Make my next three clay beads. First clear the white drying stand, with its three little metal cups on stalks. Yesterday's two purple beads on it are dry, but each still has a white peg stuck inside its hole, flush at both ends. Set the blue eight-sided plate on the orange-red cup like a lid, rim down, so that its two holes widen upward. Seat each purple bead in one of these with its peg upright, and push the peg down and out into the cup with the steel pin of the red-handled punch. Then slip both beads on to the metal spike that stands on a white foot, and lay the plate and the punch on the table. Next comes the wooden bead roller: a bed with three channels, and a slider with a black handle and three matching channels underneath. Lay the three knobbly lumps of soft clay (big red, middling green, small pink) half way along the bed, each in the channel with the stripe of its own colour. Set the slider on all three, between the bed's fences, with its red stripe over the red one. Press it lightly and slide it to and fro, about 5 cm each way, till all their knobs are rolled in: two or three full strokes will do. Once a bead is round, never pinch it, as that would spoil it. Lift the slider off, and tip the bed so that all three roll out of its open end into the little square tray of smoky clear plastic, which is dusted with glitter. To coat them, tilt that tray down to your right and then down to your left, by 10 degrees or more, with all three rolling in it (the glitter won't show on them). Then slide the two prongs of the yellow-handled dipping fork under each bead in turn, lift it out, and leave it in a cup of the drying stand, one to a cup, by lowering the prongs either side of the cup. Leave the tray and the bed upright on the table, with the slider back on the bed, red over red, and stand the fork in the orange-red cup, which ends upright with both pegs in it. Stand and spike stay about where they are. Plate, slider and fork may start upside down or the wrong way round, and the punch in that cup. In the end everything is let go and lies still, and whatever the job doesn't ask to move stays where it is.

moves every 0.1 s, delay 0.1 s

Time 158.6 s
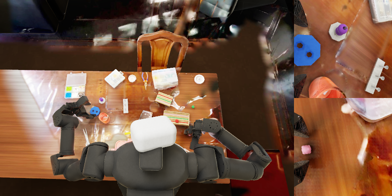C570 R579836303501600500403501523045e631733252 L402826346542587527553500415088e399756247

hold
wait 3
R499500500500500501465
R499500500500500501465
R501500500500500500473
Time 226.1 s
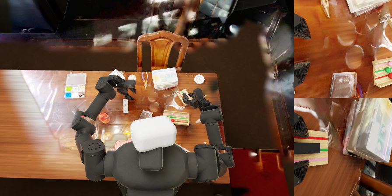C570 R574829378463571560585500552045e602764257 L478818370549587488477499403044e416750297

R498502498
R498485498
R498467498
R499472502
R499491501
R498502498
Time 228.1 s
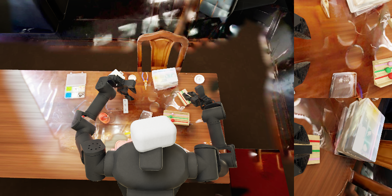C570 R574818377463571560585500553017e604763257 L478818370549587488477499403044e416750297

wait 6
R495499500500498499500e501499501
R483497497500491497500e504497506
R468494492500482494500e508493513
R459493485498475491500e512489519
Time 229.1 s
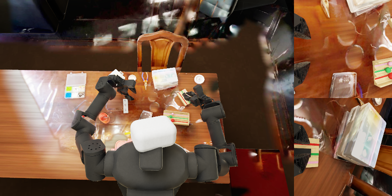C570 R570817376460573556580498560017e605762259 L478818370549587488477499403044e416750297

R459496476496470488500e514485523
R466500467495468485500e516482523
R478505459493469483500e517480521
R491508454492471482500e516479519
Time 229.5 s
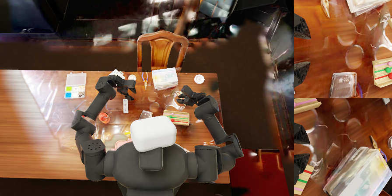C570 R555817363456586528543492590017e612755268 L478818370549587488477499403044e416750297

R504510455491475482500e515479516
R512509460491480484500e513481512
R514506470493485488500e510485509
R510504482496491492500e506491505
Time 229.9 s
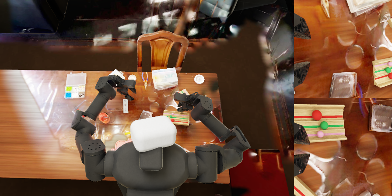C570 R558820347471596505514499599017e617748273 L478818370549587488477499403044e416750297

R504502492498497497500e502497502
R499500497
hold
hold
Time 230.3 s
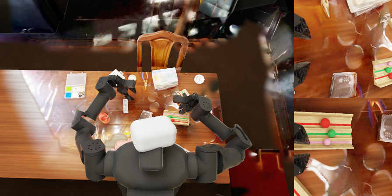C570 R559820345474596503511500599017e617747274 L478818370549587488477499403044e416750297

hold
R496511500e496504500
R491530501500499500500e489512500
R488536499e486515500
R493522496e492509499
R498507498
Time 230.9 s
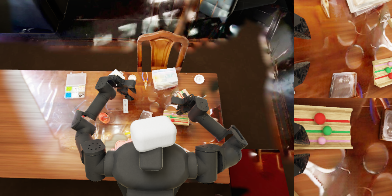C570 R556830345474596502510501599017e615750274 L478818370549587488477499403044e416750297

hold
hold
hold
hold
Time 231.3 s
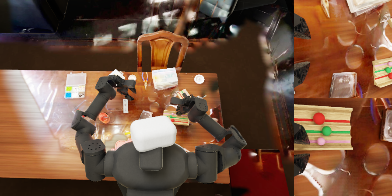C570 R556830345474596502510500599017e614750274 L478818370549587488477499403044e416750297

hold
R500500500500500500484
R500500500500500500484
R500500500500500500490
hold
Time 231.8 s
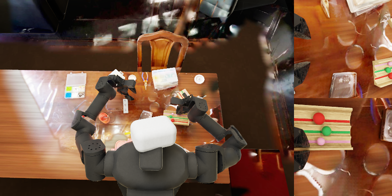C570 R556830345474596502510500599006e614750274 L478818370549587488477499403044e416750297

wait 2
R501496500500500503496
R502492500500500506496
R505480500501500510496
R506469501502500513496
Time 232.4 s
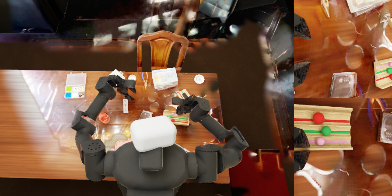C570 R556827344465594502510501600006e616749272 L478818370549587488477499403044e416750297

R500468502501501508496
R492472501
R488482499
R494492502
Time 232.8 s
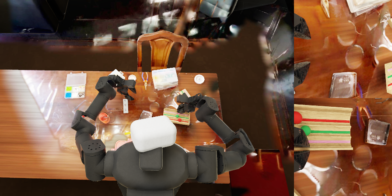C570 R554817344459591504511501599006e620746269 L478818370549587488477499403044e416750297

R499498501
R499498501
hold
hold
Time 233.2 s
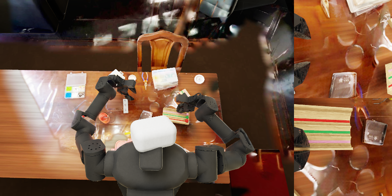C570 R554817345459591504510501599006e619747269 L478818370549587488477499403044e416750297

hold
hold
R486505499e491509503
R455515496500501499496e469528509
R425516492e450540514
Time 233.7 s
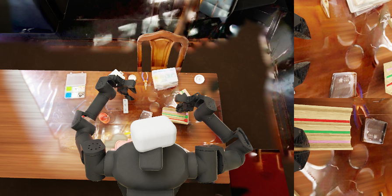C570 R549820346461592505513500599006e615750271 L478818370549587488477499403044e416750297

R427507491500499502496e454532513
R462500497e478513506
R493499500
R501499501
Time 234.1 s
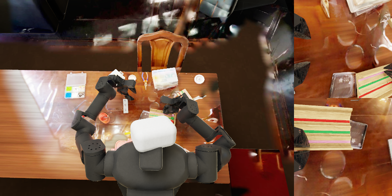C570 R530821344459591504512501599006e603759275 L478818370549587488477499403044e416750297

hold
hold
hold
hold
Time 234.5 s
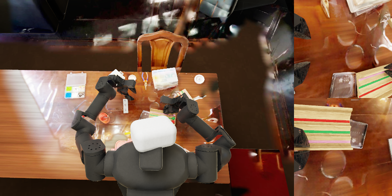C570 R530821344460591504512501599006e603759275 L478818370549587488477499403044e416750297

R500503500500500498496
R499505500500500496496
R498506499499500495496
R498505499499500496496
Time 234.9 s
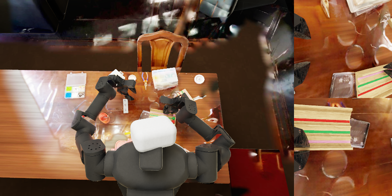C570 R530823344464593504512500599006e602759277 L478818370549587488477499403044e416750297

R498504500500500495496
R498505500499500494496
R497503500499499495496
R498501500500500496496
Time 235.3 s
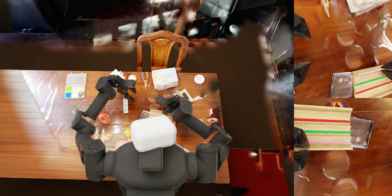C570 R530824344471596503512500599006e599758281 L478818370549587488477499403044e416750297

R499499500500500495496
R498498499499499496496
R498497501499499496496
R500498501500500496496
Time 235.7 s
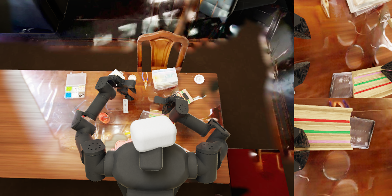C570 R530823344477597503512500599006e598757285 L478818370549587488477499403044e416750297

R498498501
R498498499499500498496
R498498500499500497496
R498498501500500497496
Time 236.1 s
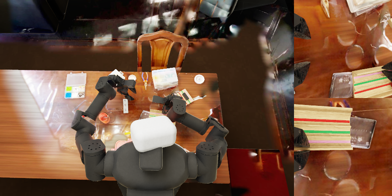C570 R529822344480598502512500599006e596756288 L478818370549587488477499403044e416750297

R499498500500500497496
hold
R499499500500500497496
R500499500499500497496
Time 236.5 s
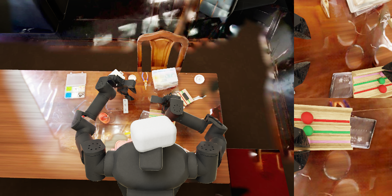C570 R529822344484599502513500599006e595755291 L478818370549587488477499403044e416750297

R498498501
R500498501500500498496
hold
hold
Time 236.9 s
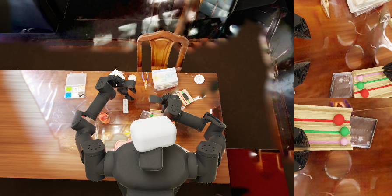C570 R529821344486599502512500599006e594754293 L478818370549587488477499403044e416750297

hold
hold
hold
hold
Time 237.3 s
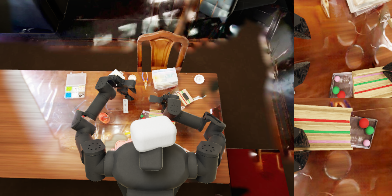C570 R529821344486599502512500599006e593754294 L478818370549587488477499403044e416750297

hold
R500480500
R500460500
R499468505
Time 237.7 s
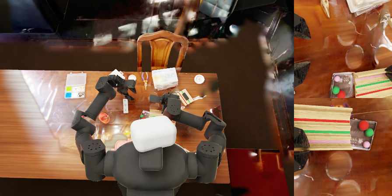C570 R529814343486599500513501599006e594752296 L478818370549587488477499403044e416750297

R499489504
hold
hold
hold
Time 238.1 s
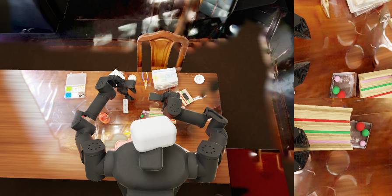C570 R528811344487599502512500599006e596749297 L478818370549587488477499403044e416750297

hold
R505503500499501500496e502500498
R516512502498504501496e511505488
R531524504498507503496e521510474
R546533502498510505496e531511461
R556535501499512506496e535508454
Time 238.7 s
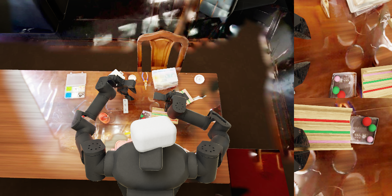C570 R539819345482598501519502598006e602751290 L478818370549587488477499403044e416750297

R560531502501513506496e535503452
R558525502502513505496e531498456
R549517501503511503496e525495465
R533509501503507502496e516496477
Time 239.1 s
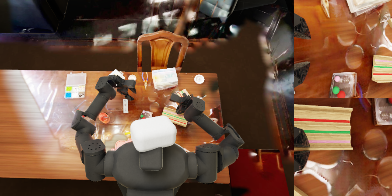C570 R560829346476597508535501594006e612752275 L478818370549587488477499403044e416750297

R514503499501503501496e507498490
R503501499
hold
hold
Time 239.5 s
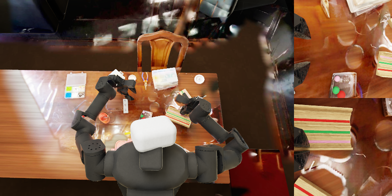C570 R564830346475596510537500593006e615751270 L478818370549587488477499403044e416750297

hold
R499500500500500500540
R500500500500500500540
R500500500500500500534
R500500500500500500515
R500500500500500500505
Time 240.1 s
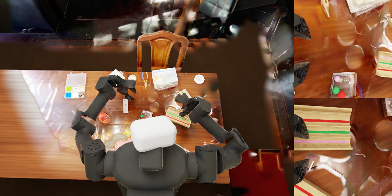C570 R564830346475596510537500593044e615751270 L478818370549587488477499403044e416750297

hold
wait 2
R500483499
R500465499
R504456511
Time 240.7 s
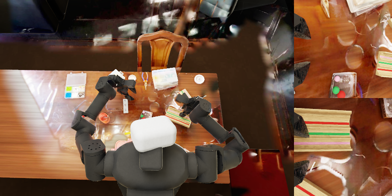C570 R564826345475597509538501593045e616749271 L478818370549587488477499403044e416750297

R509456520
R512457524
R512457523
R512458522
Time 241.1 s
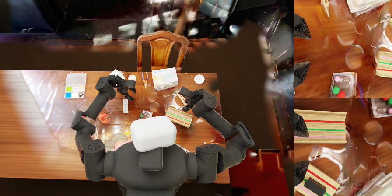C570 R567806352475596509537501593045e620742278 L478818370549587488477499403044e416750297

R513458523
R508475515
R504491507
R502501499
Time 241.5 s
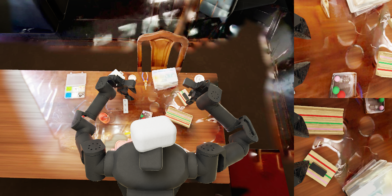C570 R570796358475596510537500593045e621736283 L478818370549587488477499403044e416750297

hold
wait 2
R499503501500500501500e500502498
R493509505502501504500e497508495
R486517510505503507500e494517490
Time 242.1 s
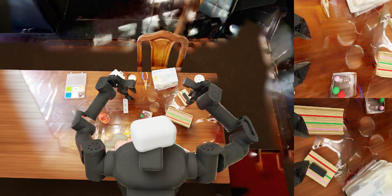C570 R569797359473596512538499593045e620738281 L478818370549587488477499403044e416750297

R482523512506505511500e491525484
R481528514507508514500e488529478
R486530516508513515500e487531472
R494531515508517516500e486531466
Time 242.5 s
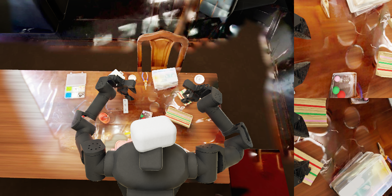C570 R562806367459587527548495588045e616748273 L478818370549587488477499403044e416750297

R506531513508521516500e486529461
R520532510506524514500e486525458
R531531504504525511500e487520459
R537528500503524508500e489514463
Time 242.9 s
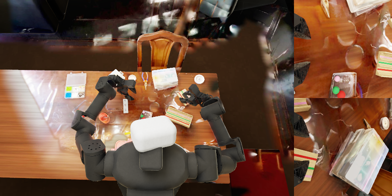C570 R568817373456574551573498568045e611757260 L478818370549587488477499403044e416750297

R535523496502520505500e492509469
R524515495501512503500e495505480
R510507497500505501500e498502491
R503502499
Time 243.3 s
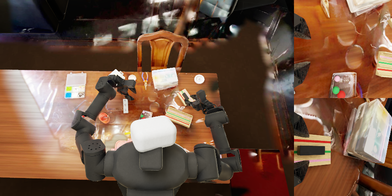C570 R577823372463571560585500553045e608760251 L478818370549587488477499403044e416750297

hold
hold
hold
R496507506e496503505
R490521518e488507518
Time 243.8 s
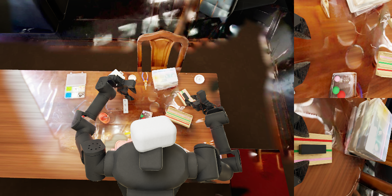C570 R577824372463571560585500552045e608761251 L478818370549587488477499403044e416750297

R487524521e486508522
R491514511e492504513
R498503504
hold
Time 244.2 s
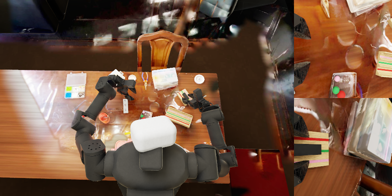C570 R574830377463571560585500552045e604763257 L478818370549587488477499403044e416750297

hold
hold
R500500501500500500460
R500500501500500500460
R500500500500500500464
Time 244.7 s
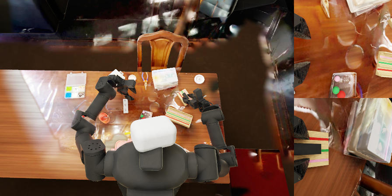C570 R574830377463571560585500552029e604763257 L478818370549587488477499403044e416750297

R500500500500500500480
R500500500500500500479
R500500500500500500479
R500480500
R500460500
R498454499
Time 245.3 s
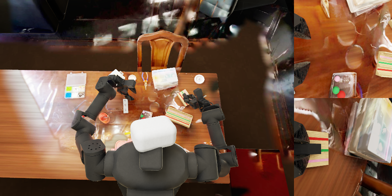C570 R574827376463572559585501552022e605762257 L478818370549587488477499403044e416750297

R496463493
R496473486
R497472487
R498480494
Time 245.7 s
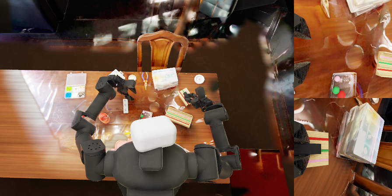C570 R573814372463572559585501552022e608760254 L478818370549587488477499403044e416750297

R499491500
R500498501
R500498501
R500498501
R500498501
R500498501
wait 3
R499500498501498500490e502499497
R495503491501493501490e507495493
